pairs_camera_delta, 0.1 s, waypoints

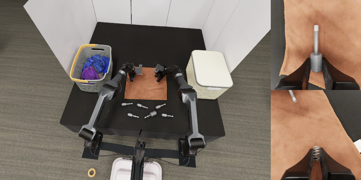R 183 -131 1265, -48 9 87, 45 -83 33, 11. L -13 -140 1267, 19 12 97, -2 99 -12, 21. Camera 1031, 0 -52 -85

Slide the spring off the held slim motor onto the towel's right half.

R: position x=+0 y=+1 z=+0 rotation rx=-0.1 ry=-0.1 rz=-0.3 grip=-6 | L: position x=-1 y=+0 z=+2 rotation rx=+0.2 ry=-0.2 rz=-0.2 grip=-11
